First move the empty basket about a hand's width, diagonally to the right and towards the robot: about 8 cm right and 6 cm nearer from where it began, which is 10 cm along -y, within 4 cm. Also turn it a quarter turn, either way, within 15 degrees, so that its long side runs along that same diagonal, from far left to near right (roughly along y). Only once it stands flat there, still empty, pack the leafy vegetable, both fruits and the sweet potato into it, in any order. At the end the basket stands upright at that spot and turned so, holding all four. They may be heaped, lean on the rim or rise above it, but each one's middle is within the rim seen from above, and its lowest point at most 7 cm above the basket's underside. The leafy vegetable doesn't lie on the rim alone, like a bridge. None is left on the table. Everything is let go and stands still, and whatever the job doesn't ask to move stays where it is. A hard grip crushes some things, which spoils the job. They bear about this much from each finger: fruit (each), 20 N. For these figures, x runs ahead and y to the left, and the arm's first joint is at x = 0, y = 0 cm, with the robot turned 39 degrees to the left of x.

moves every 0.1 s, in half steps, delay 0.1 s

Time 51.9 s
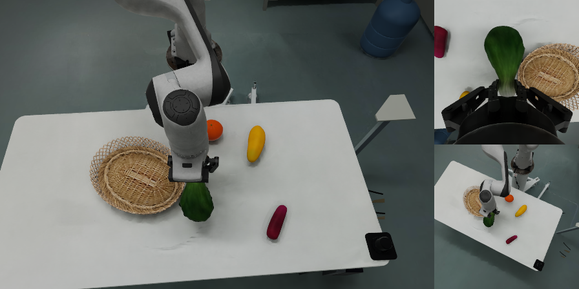C563 R487699328501600502400501499037e458581428

R369496572495426501490
R369500572495428501490
R378508568496436502490
R391514562496444502490
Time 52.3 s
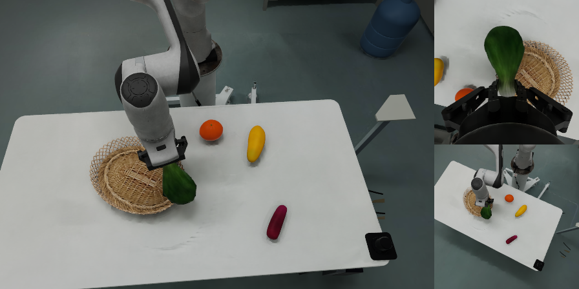C563 R466699338501600501408502462037e452577438

R408530551496454502490
R422542543496462502490e485498519
R441564531496472502490e479512497
R453580522496480502490
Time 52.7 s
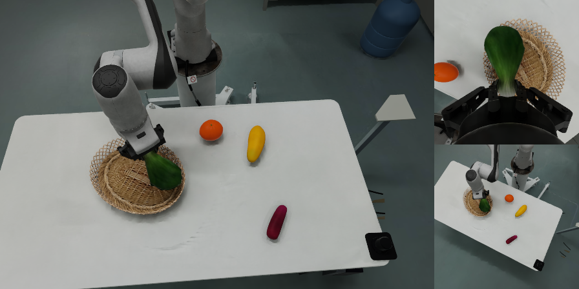C563 R452704346502600501419502442037e448576443

R471584511496488502490
R487584502496492502490
R500572493497494501490
R502558489
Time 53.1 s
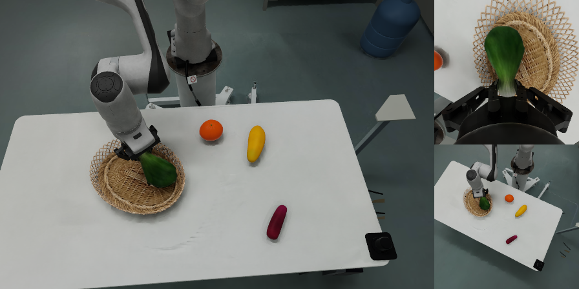C563 R446714349501600501423501436037e444579442

R501538487
R497524485
R496516484496502502514
R497516485496504502511
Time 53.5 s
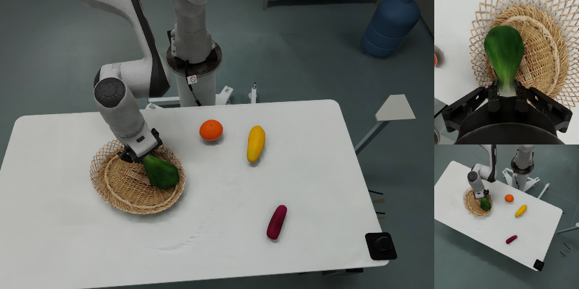C563 R447718350502600501424502435037e442581440

R497516485496504502511
R496516486496502502506
R497514489
R498510492
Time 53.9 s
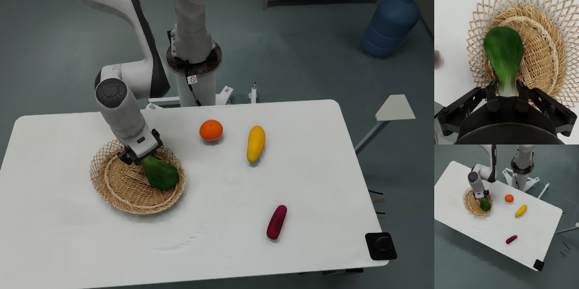C563 R447719349501600500423500436048e442582439

R497506494
R498502496
hold
hold
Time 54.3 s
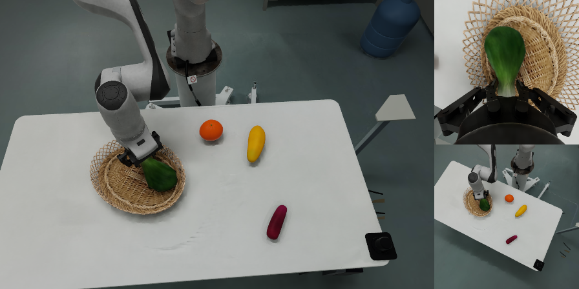C563 R446720348501600499423500436048e442583438

hold
hold
hold
R501484503
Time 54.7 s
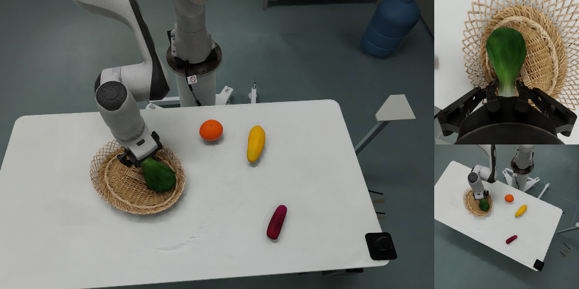C563 R446720348501600499423500436048e442583438

R501468503
R504436500
R506406501502502501500
R522390499503506502517
R534386501506510501517
R562406492508516502514
